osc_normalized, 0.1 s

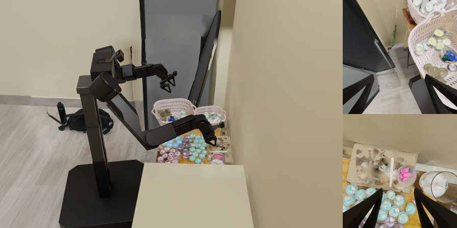R 592 -285 117, 46 -3 -89, -7 -100 0, 61. L 438 301 161, 51 -26 -82, -45 -89 0, 99. Camera 133 -1609 1255, 13 82 -56, 99 -16 0

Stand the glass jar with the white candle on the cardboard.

[0.006, -0.082, 0.041, -0.008, -0.051, 0.005, -0.54, 0.000, 0.000, 0.000, 0.000, 0.000, 0.000, -0.98]
